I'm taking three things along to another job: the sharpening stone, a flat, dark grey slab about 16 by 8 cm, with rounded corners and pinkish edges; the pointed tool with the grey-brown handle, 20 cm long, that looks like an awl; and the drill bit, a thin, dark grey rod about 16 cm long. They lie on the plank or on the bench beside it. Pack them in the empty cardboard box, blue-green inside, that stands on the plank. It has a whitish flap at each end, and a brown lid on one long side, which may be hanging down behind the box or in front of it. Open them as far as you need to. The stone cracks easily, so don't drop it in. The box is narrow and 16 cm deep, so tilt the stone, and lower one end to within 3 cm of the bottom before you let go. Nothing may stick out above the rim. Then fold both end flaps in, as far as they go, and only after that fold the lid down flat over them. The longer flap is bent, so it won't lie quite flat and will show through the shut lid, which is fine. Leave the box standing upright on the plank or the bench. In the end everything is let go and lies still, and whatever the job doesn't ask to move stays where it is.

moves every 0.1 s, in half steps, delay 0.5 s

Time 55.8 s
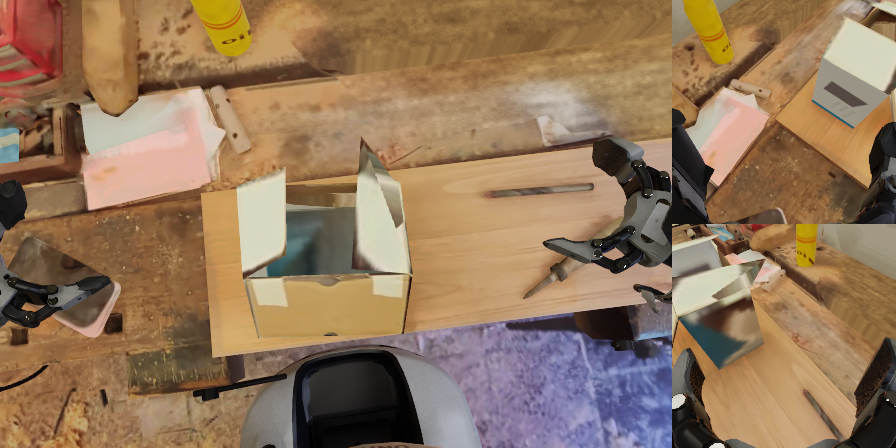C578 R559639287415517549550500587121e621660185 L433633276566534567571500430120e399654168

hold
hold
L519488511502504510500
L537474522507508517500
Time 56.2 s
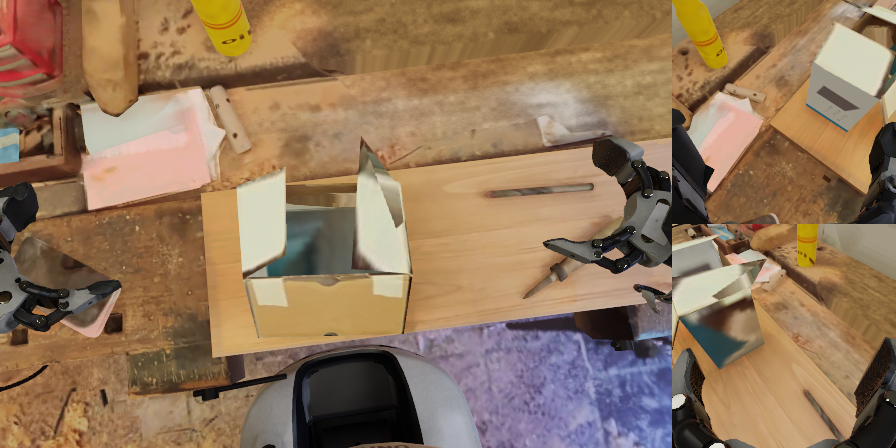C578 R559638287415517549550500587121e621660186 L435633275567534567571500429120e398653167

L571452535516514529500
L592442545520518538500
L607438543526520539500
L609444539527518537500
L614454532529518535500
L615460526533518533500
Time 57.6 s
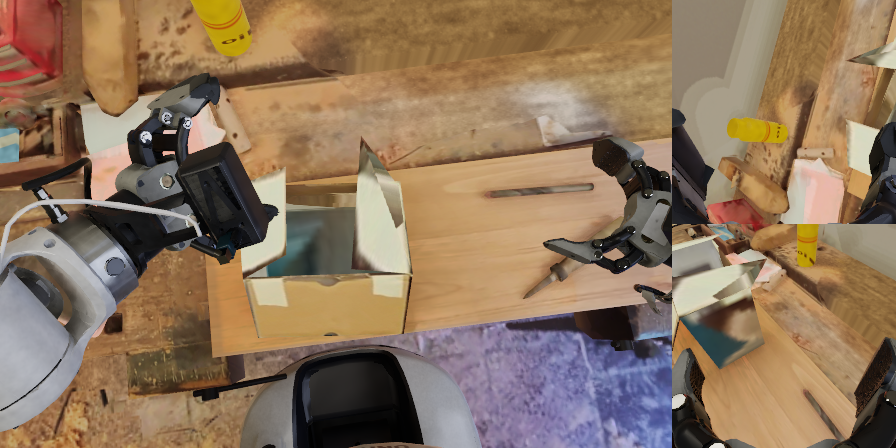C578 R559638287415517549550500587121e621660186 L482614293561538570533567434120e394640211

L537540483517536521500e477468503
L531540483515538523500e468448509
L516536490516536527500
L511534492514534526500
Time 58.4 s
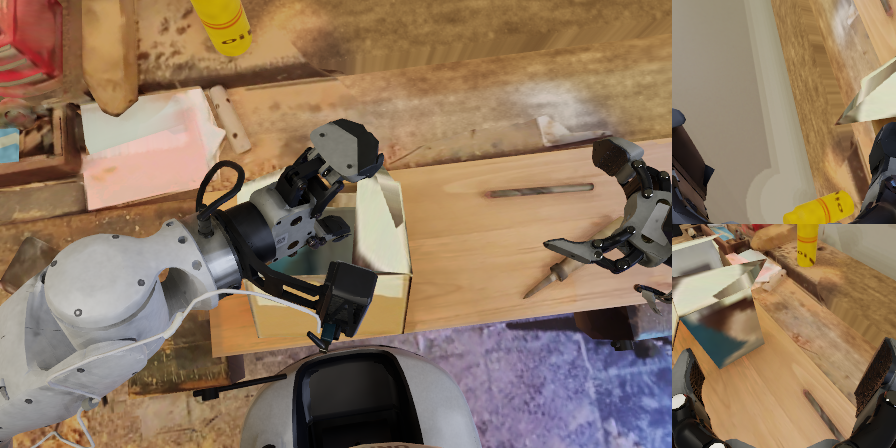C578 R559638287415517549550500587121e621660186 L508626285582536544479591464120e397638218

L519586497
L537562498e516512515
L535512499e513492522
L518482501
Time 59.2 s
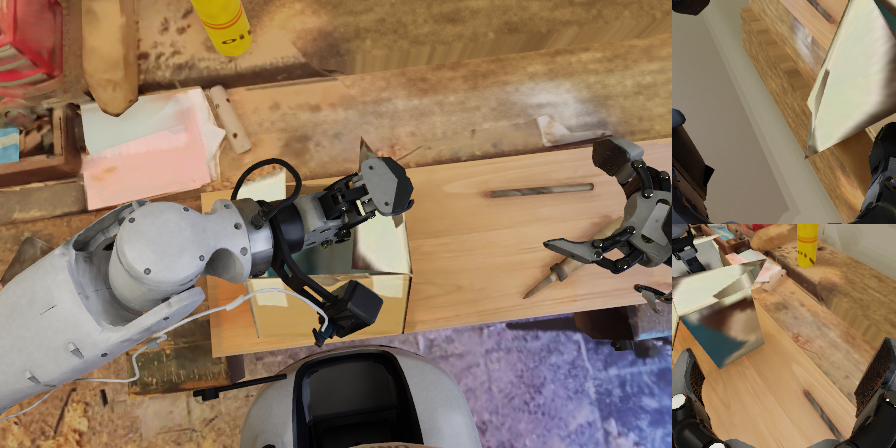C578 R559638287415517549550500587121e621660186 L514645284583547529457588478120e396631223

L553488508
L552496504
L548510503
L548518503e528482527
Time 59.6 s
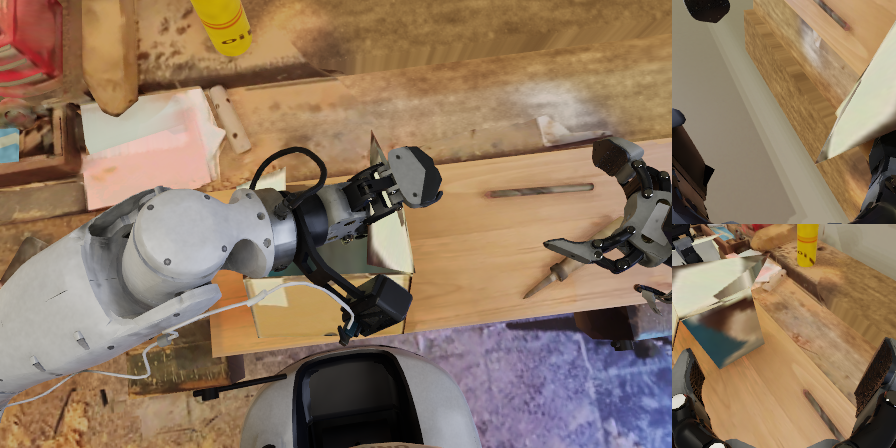C578 R559638287415517549550500587121e621660186 L521637284583548529457588478120e401629229

L542530502e521480521
L536538504
L520528501
L506512499
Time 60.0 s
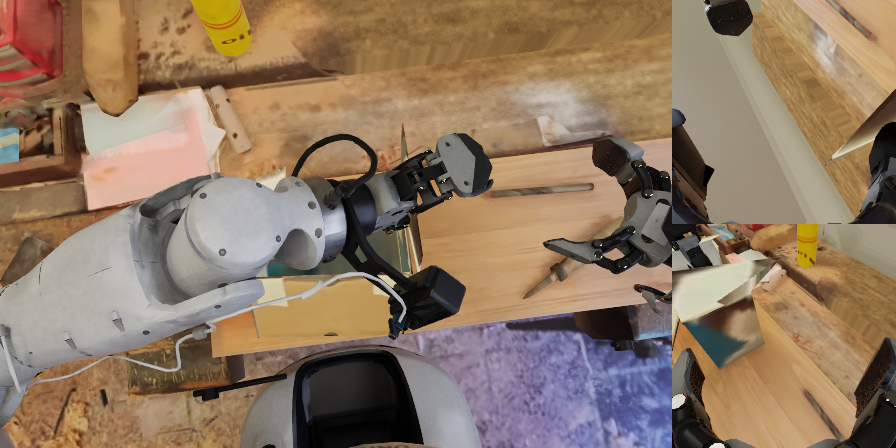C578 R559638287415517549550500587121e621660186 L531634286583547529457588479120e408626237

hold
hold
hold
L496502501503504509500
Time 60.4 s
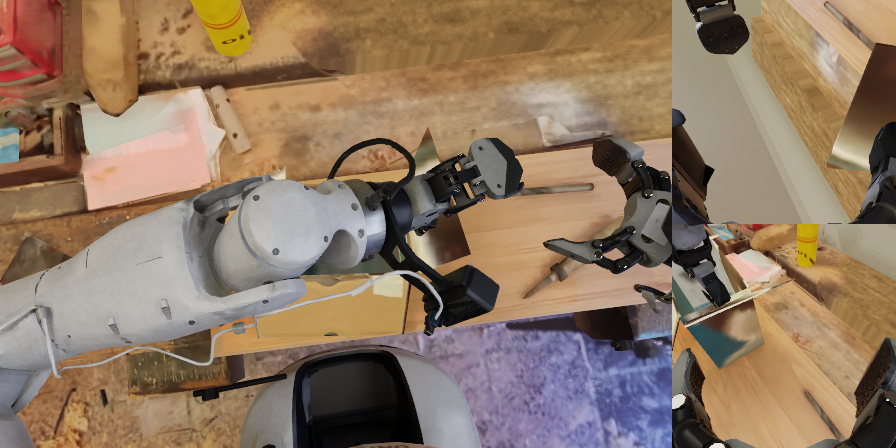C578 R559638287415517549550500587121e621660186 L539639286583547529457588479120e413624241

L492502501507508517500
L484494501512514530500
L478494499512518542500e510390524
L469488503511518544495e513370518
L459488504511518546495
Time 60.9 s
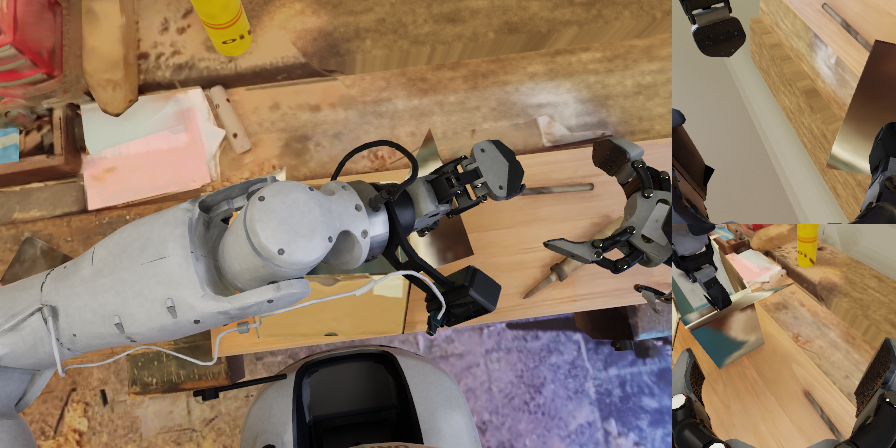C578 R559638287415517549550500587121e621660186 L539640286583549529456587479120e414623242

R475496502507496497500 L445490500507516548494
R450490506513490494500 L438488494503514549500e523376485
R416482507524480490500 L418488493497510548500e519368471
R393478510530476487500 L400488493494506550500
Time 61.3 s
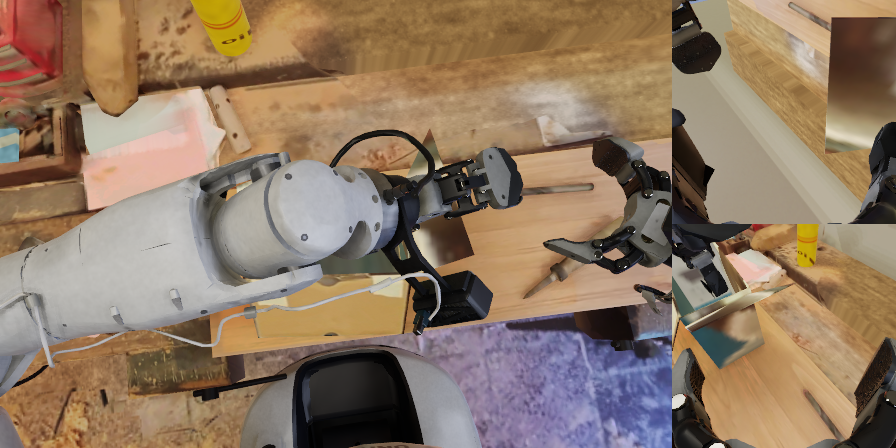C578 R559638287415517549550500587121e621660186 L535640285570568522432572492119e416607245

R381474508531474485500 L380492488489496545500
R379474508531474483500e510482605 L374494480484488540500
R381474508531476483500e505474612 L366498479481480533500e496418437
R383480508529476480500 L366502479482476527500
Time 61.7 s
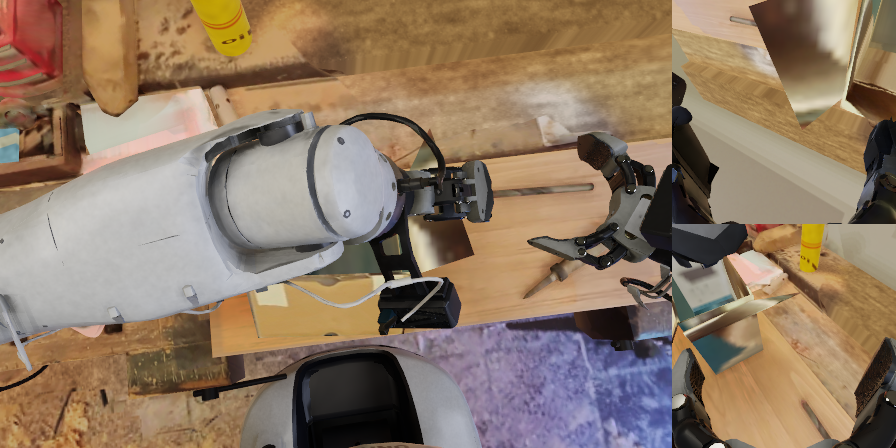C578 R550637289412517545544489589121e621661193 L522640283545588515411545501113e419584243

R383480510527478480500 L364510477482472522500
R381476510525478482500 L369514474483470520500
R379478508523480479500 L369520472485466516500e481464442
R379480508524482477500e421466615 L371526472488464514500
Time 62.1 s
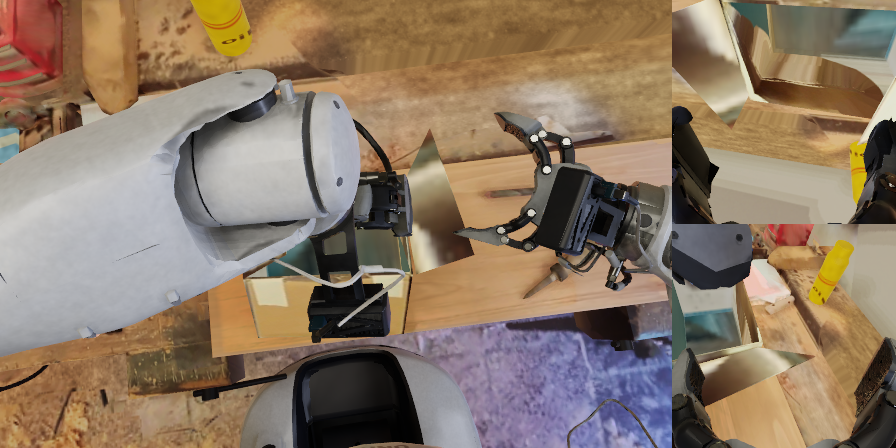C578 R525633291408520534525464590121e619660213 L497640278517599504402517492113e420566233

R390486503520486477500e428456600 L370534474492462513500
R402496503514492474500 L375538470492462511500
R431510499509494479500 L377546471496462510500
R454518497508494485500 L381552473502460510500e478492458
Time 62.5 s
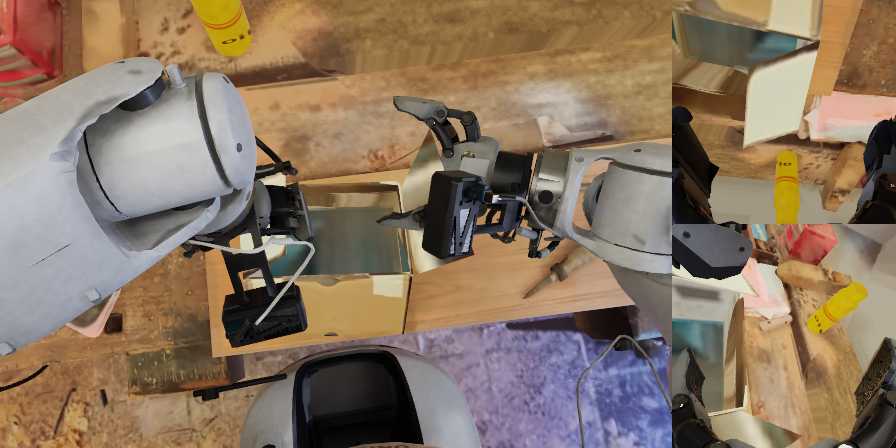C578 R505630293407528525507448585121e611658234 L473642274504600495404503473113e416558224

R478516501503498492500 L385562472506460513500e478498462
R490504498e509480509 L387566474510462514500
Re519476507 L397578474516464515500
R502504502 L405584475520466515500
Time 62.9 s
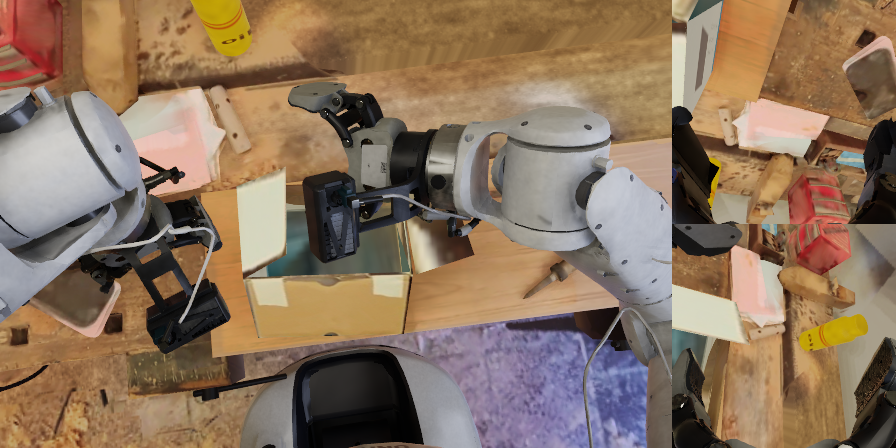C578 R483629294412542522489438577121e597651253 L444651268498599489417492445113e410554213

L421584476520472515500e489510494
L434580480520476515500e508498513
L448560482516484515500
Re514482504 L468548483511490510500
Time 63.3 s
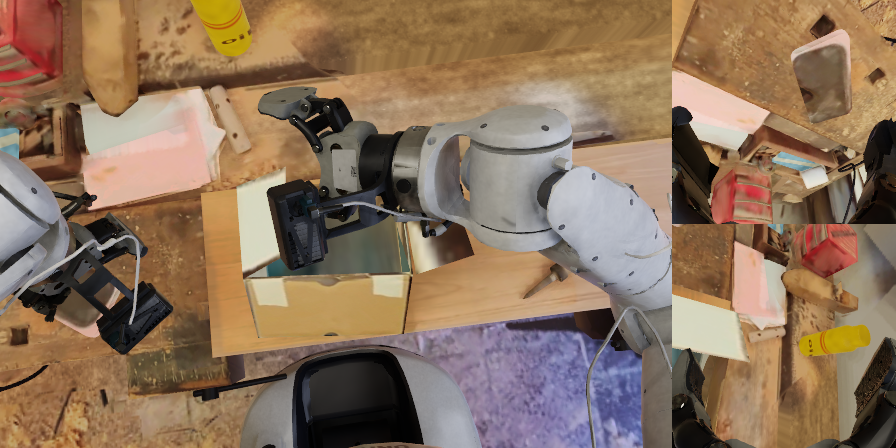C578 R481631293413545522487437576121e595648255 L423663265490599496434490426113e405556207

Re514482504 L487526490505494505500e504502513
R503502505 L500510490e509494509
hold
hold
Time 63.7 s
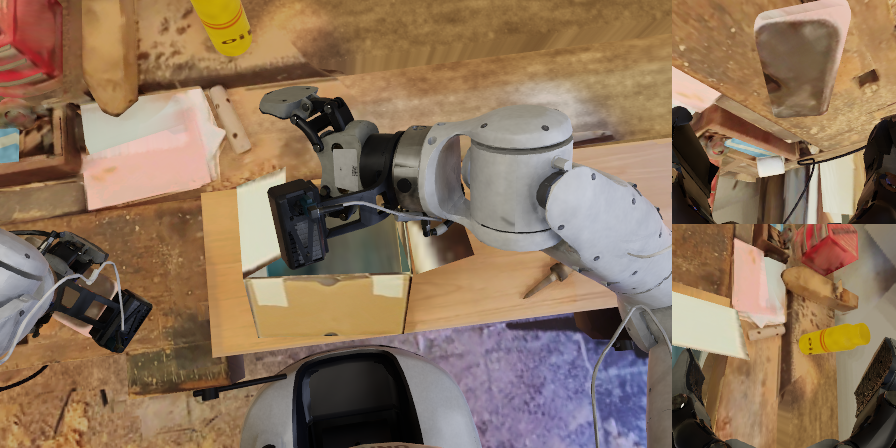C578 R481631294413545522486437576121e596647256 L406679263478597510450498413113e400560206

hold
hold
hold
hold
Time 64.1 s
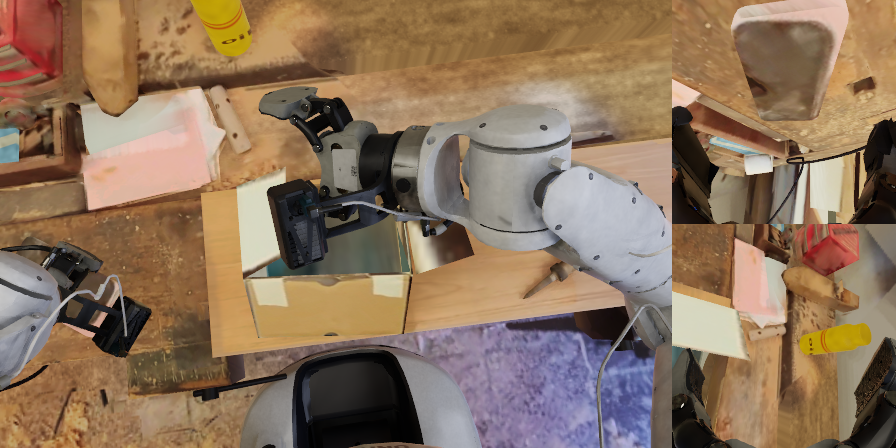C578 R481632294414545522486437576121e597645256 L403683261474596513454499411113e400561208

hold
R508542501
R516584502
R497590495
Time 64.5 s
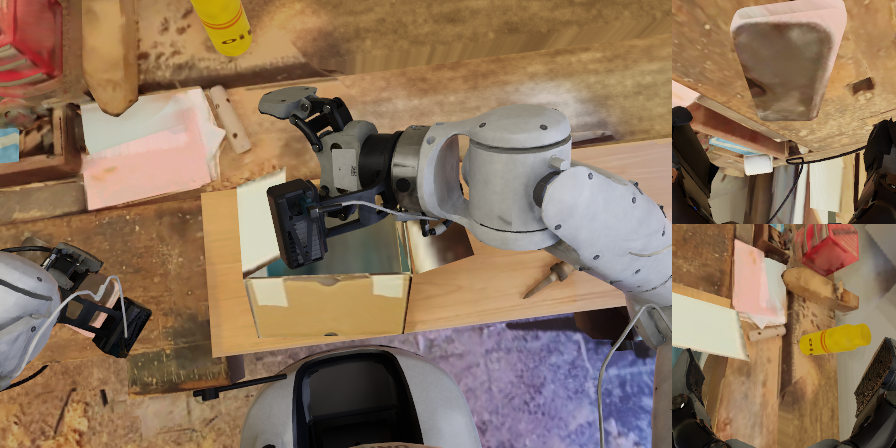C578 R481632294413545522486437576121e598646255 L404683261474596513454499411113e400560208

R473568490
R469518491 Le515488508
R477482492e485484520 Le517488511
R472458496e479472531
R466458495
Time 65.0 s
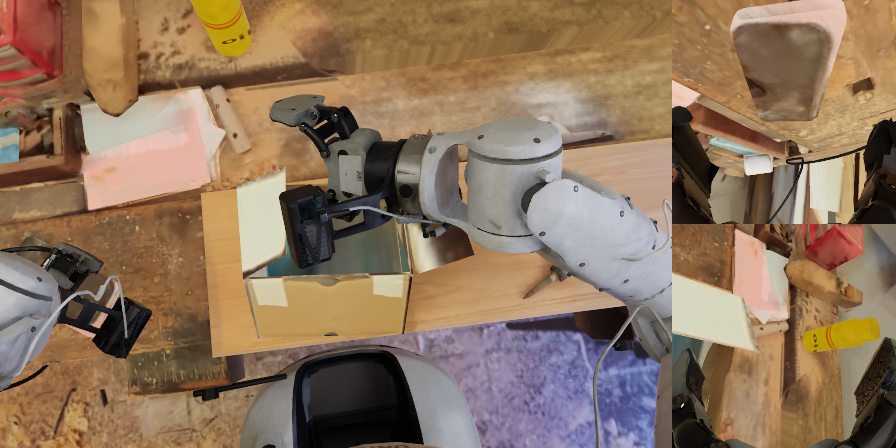C578 R482643295414545523487436576121e599649253 L404683261474596513454499411113e401560208

R461462492 L502536498506500513500
R459470492 L505572497514498528500
R455478491 L512586486512500528500
R453484493 L510578487508502526500
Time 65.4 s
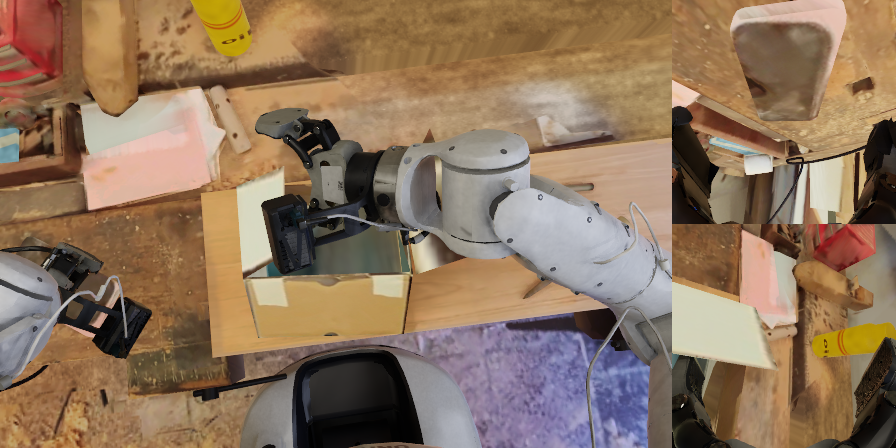C578 R477644294414545522487437577121e597650253 L404683261474596513454499411113e402560210

R451494492 L506556489504502515500
R451502492 L507538493
R471504493 L502516500
R489500494 L501504504
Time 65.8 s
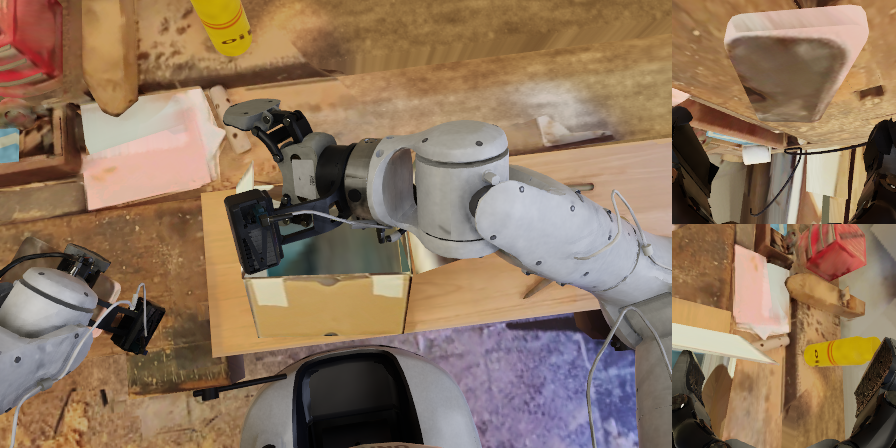C578 R469637293414545522487437577121e589647258 L403693262459589521455501410113e404566220

L501500504
hold
hold
hold
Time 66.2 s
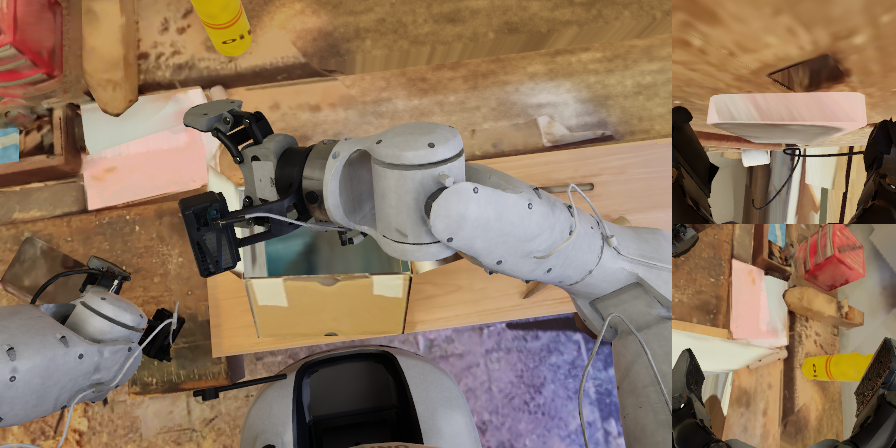C578 R461637292413545522487437576121e582646261 L404701260454586523455499411113e406574230

hold
hold
hold
hold
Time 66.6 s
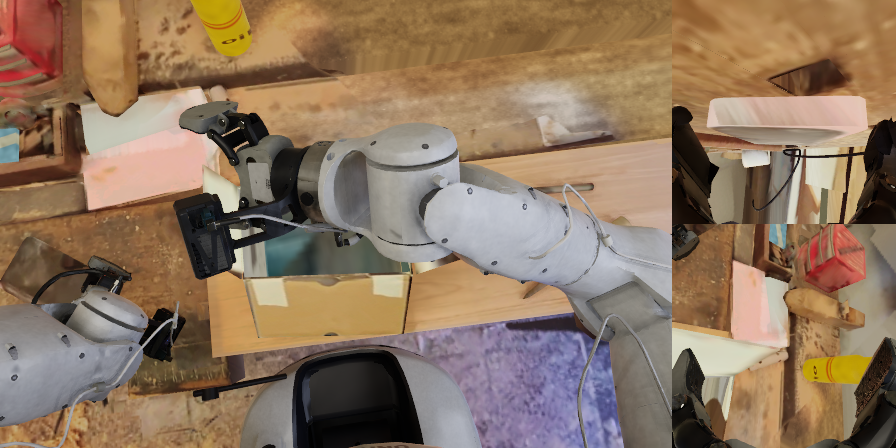C578 R460637292413545522487437576121e581646261 L404701261454586523455499411113e406574230

L500500500500500502460
L500500500500500502460
L500500500500500500460
L498502498500500500468
L497502495500500500473
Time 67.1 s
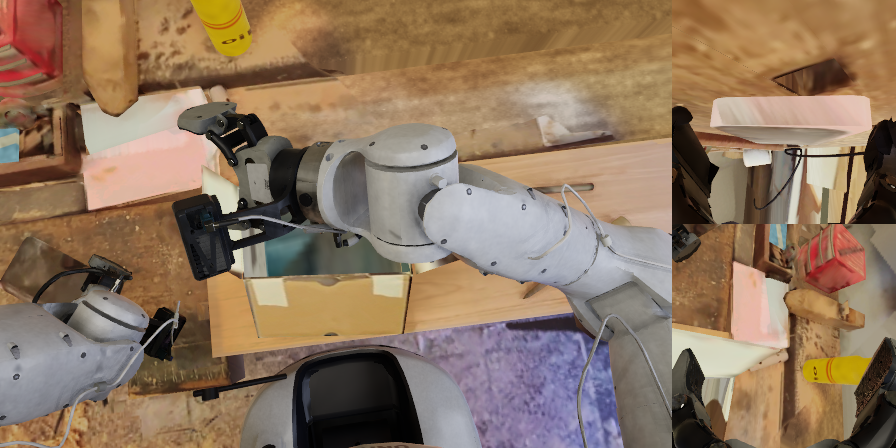C578 R460637292413545522487437576121e581646261 L404701261453585523455500411113e407574230

L497502495500498500473
L499502496498498500473
R523502506500498490485 L499486496494498489490
R547502511501498480485 L501470494489500480490
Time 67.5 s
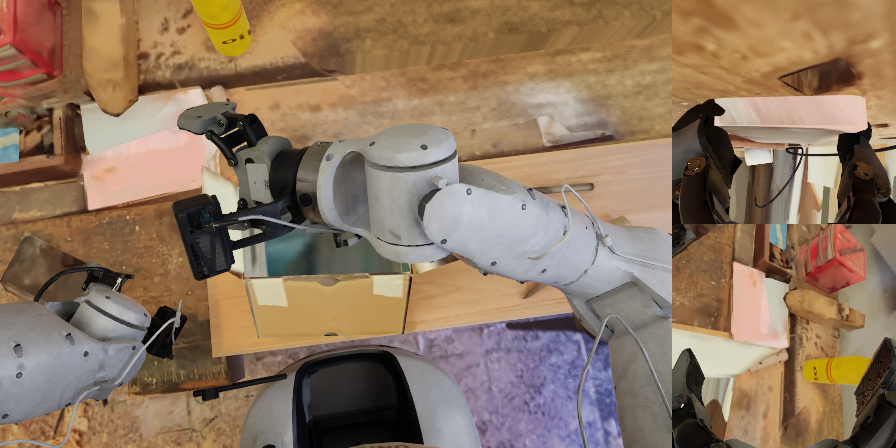C578 R460637292413545522487437576121e581646261 L404701262453585524454500411077e407574231

R587496528503500468477 L502448502485500467490
R612492532502498460485 L505438507480498458490
R624482537504502462477 L508430515482496457490
R624482537504504464484 L513430518484496457490e482478436
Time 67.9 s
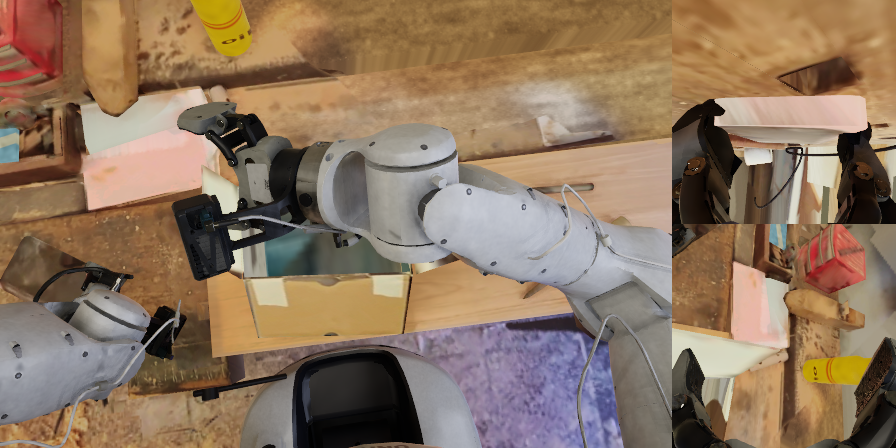C578 R461637291415548520483438577116e583644261 L405701261456587521454499411077e406572227

R625484531501506468477e576410492 L525430520482496457490
R625480528500508474484e580414482 L533430519482498459490
R630486526497514477477 L545428523482500457490
R626490520495516483484 L555424525480498456490e528484527
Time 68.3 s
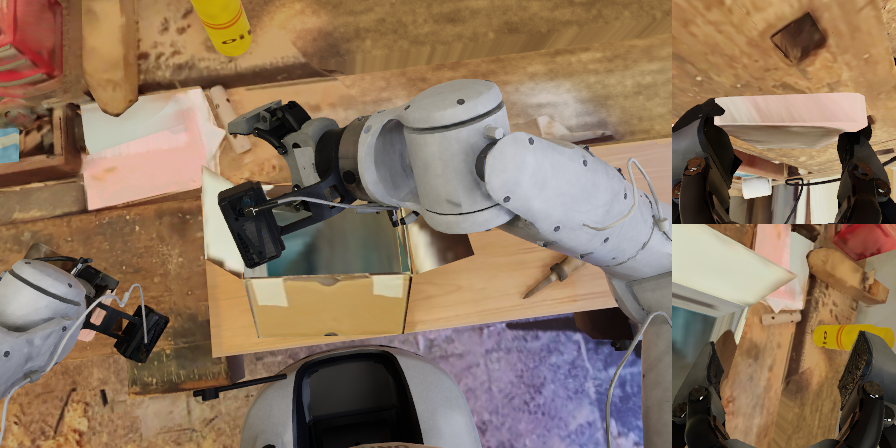C578 R482637296430568519467444576088e592632264 L408691259484599506453498412077e401564214

R625506513492518487491 L546428546510492473490e523470493
R624518509489522490500e578472441 L533434564538486492490
R617544502483524491500e570480438 L539428561545482495490
R611560501481526491500 L548422558546482493490
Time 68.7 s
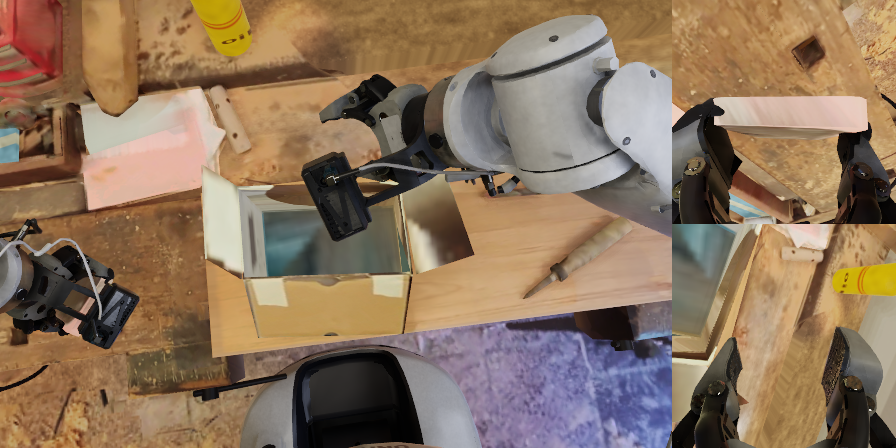C578 R504635300444580520460452578063e605619262 L415678260514599491454499411077e399562207

R596580497478526488500 L550416556544480491490
R586594493476524488500 L552412555542478490490
R576606492474520488500 L557406549540476490490
R572610495474520486500e513504482 L562400546538474490490
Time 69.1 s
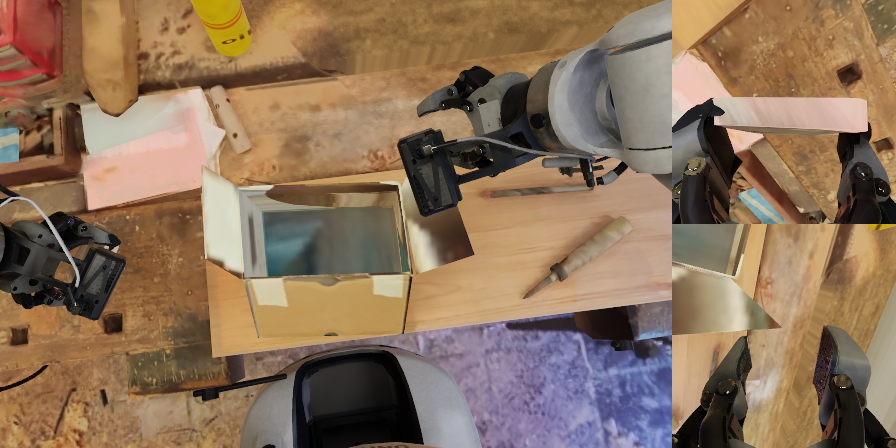C578 R529637302454587520467462587051e619613252 L424664270531595504462516409077e401558203

R560602493476516484500e505498493 L569394541534472489490
R551590496478514484500 L571392535532472489490
R536568500483510489500 L575392524524472488490e522482473
R525554498487506492500 L578394516518472487490e525480482
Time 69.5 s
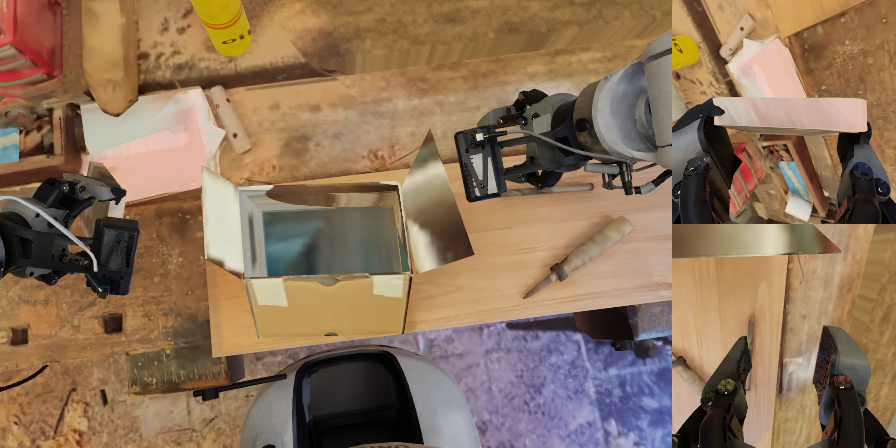C578 R550656301466593512482481596051e627615244 L436646283533585542482549415077e400554188

R512528498492502497500 L588396508510474485490
R505510497e502480500 L593402498501476482490
Re502472500 L601414489489484482490
R506498503 L606426480479490481490
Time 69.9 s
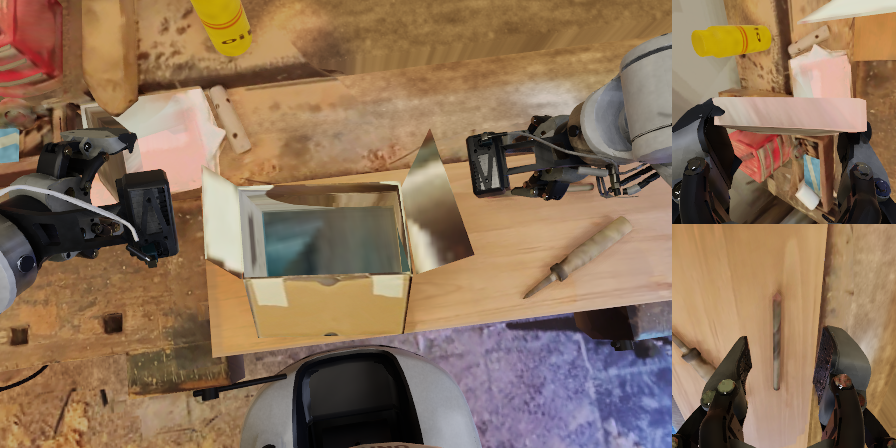C578 R560674300476597501490497599051e628615242 L449625290528571565508565425077e405550181

R504498503 L599458477471502481490e524486538
L587486475464512482490e507498558
L572516477462518484490
Re502478498 L563528484465524489490
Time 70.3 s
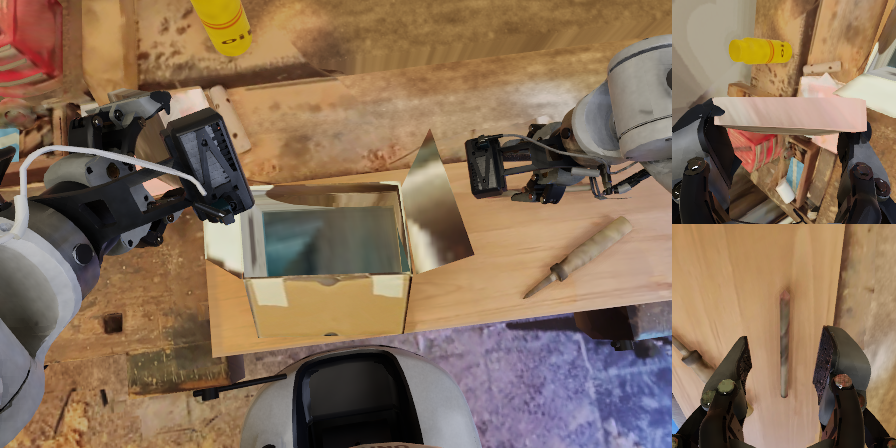C578 R561677300477597497491501600051e627615243 L468607289525569568531560427077e413544181

Re500474500 L553546486465528491490
R504498503 L548552489467532491490
L540554492471530491490e491536596
L533550497475528494490e488544593
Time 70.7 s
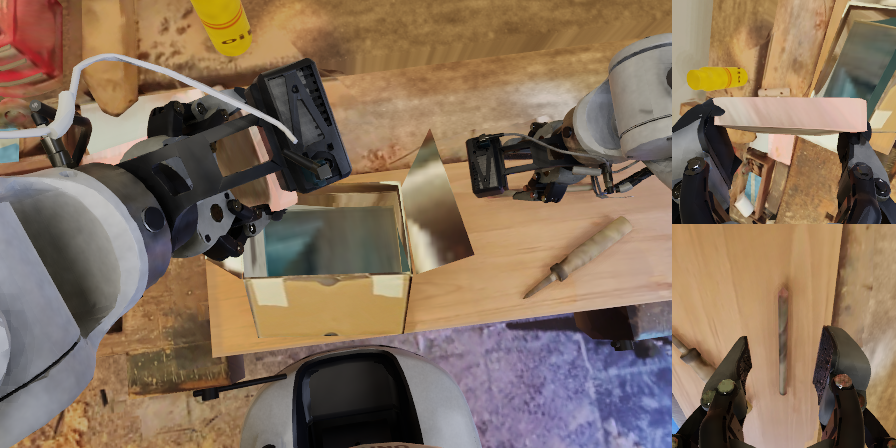C578 R561677300477597498491500600051e627613243 L487604283539580546532535412077e419542189

L527538496481522493490
Re500478500 L520528499486516496490
Re500480500 L512512500494508497490
L506500503e490512513
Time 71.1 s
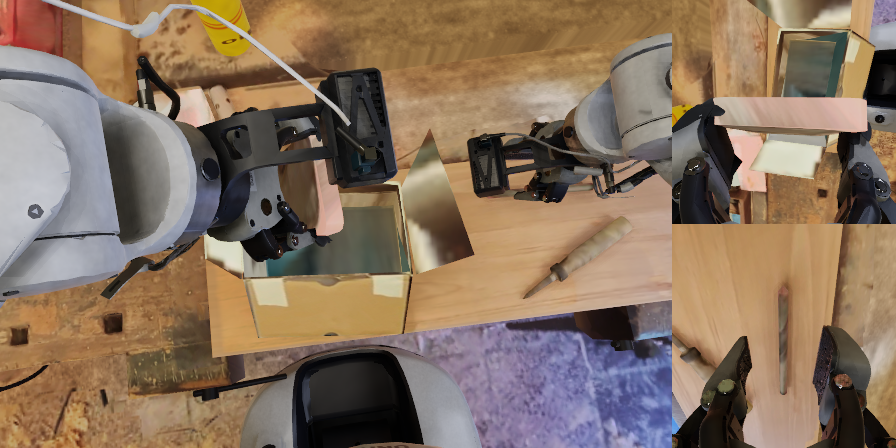C578 R561677300477597498491500600051e627611243 L495613280549585519515513402077e421544203

L504494501e489510506
L504496499
L502496498
hold
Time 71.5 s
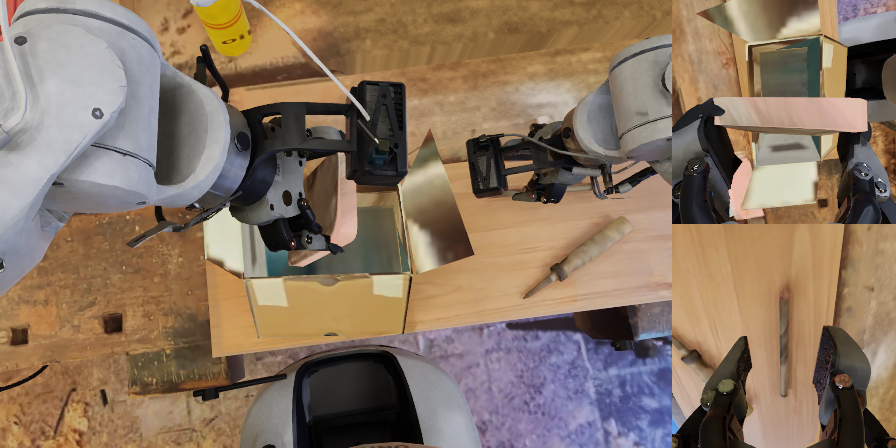C578 R561677300477597497491500600051e627609243 L499621279553585501501500400077e420550216

hold
hold
hold
hold
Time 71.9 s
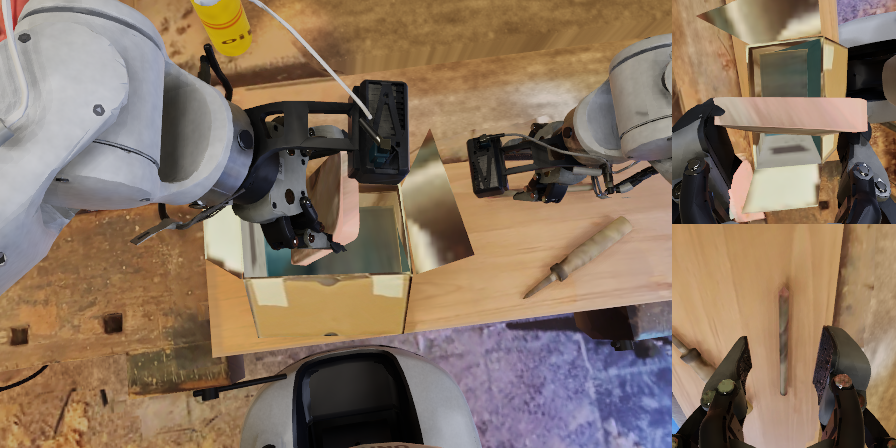C578 R561677300477597498491500600051e627609243 L500621279553585501501500400077e419551217

hold
L495536503502500514490
L491574507506498527490
L484604500503500517490e488534537
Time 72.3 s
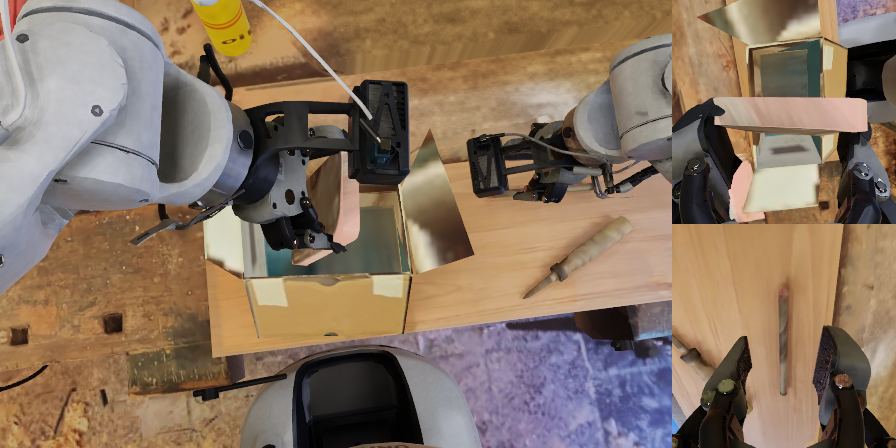C578 R561677300477597498491500600051e627608243 L500621279554584501501500400077e419552218

L479614495e453562543
L481616491495500493490
Re500486500 L485612490495500493490
R500538498502502498500e500500502 L481604493
R501576496 L481598493e471564530
R499588484 L489570494e476552523
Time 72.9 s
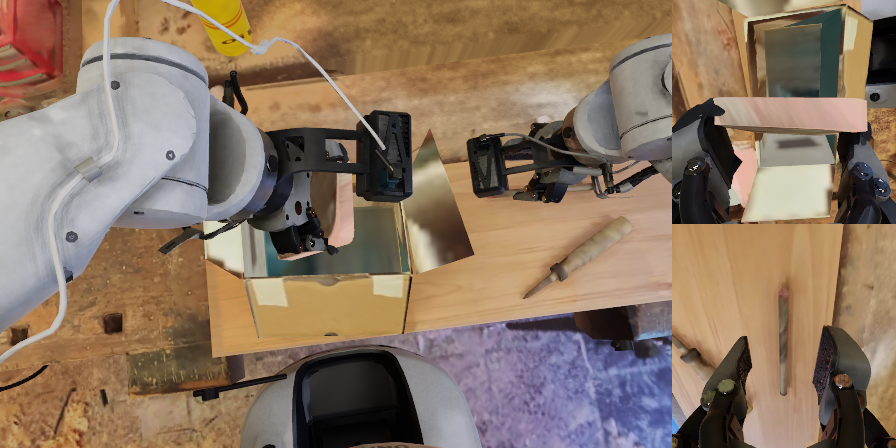C578 R561677300477597498491500600051e627608243 L496639281543590505502505400077e418556223

R500578488 L497546491
R501552494 L503518496498502498514
R501534494 L500508498498500498509
R500516498 L500502500500500498507
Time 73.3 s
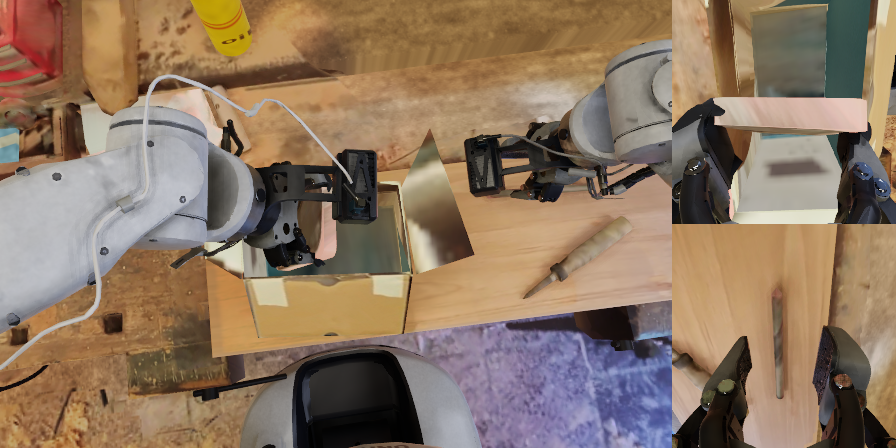C578 R561682301478597500492498600051e627608244 L493657281546589505502505400077e412566228

R501508496 L498504498
R500504498 L498504498
R500504498 L498504498
L498504498
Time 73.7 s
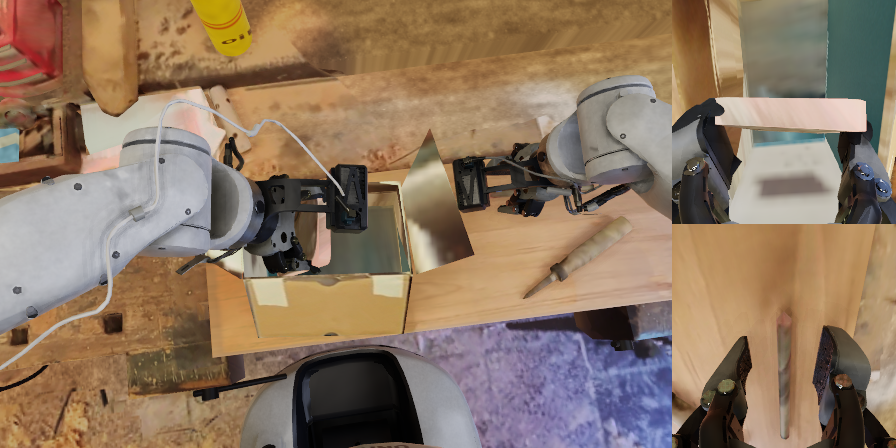C578 R561695300478598499492499600051e626613245 L492664280547588503502503400085e410572231

hold
hold
hold
hold
